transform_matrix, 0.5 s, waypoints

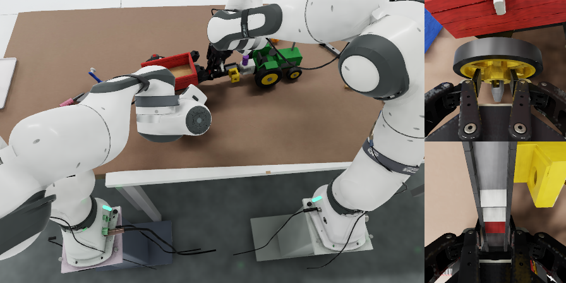R 460 -15 70, -7 33 -94, -98 -19 0, 33. L 318 138 66, 59 32 -74, 22 -95 -23, 41. Camera -235 17 914, 44 -3 -90, -6 -100 0
right matrix: 0.181 -0.981 -0.069 0.460 -0.922 -0.194 0.334 -0.015 -0.341 0.003 -0.940 0.070; gripper: 0.033
left matrix: 0.777 0.225 0.588 0.318 0.029 -0.946 0.323 0.138 0.629 -0.234 -0.742 0.066; gripper: 0.041

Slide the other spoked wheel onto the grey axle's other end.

right matrix: 0.185 -0.980 -0.069 0.460 -0.923 -0.197 0.330 -0.015 -0.337 0.003 -0.941 0.069; gripper: 0.000
left matrix: 0.792 0.227 0.566 0.326 0.036 -0.944 0.328 0.135 0.609 -0.239 -0.756 0.065
